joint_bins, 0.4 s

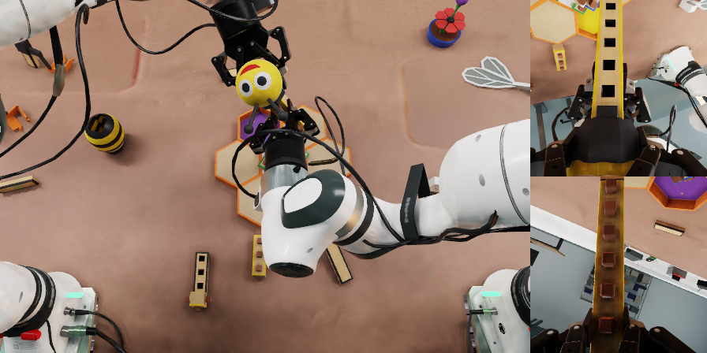R joints 63 11 15 -125 -90 108 -69, 345 -5 286, 95 2 -30, -14 91 -38, 32. L joints -21 25 -19 -85 -41 84 -36, 337 22 360, -73 -39 -56, 20 -90 38, 63. Camera -89 19 1042, 36 1 -93, 0 -100 -2

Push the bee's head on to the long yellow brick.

128 129 128 128 129 128 128 0 123 130 129 136 139 125 123 68
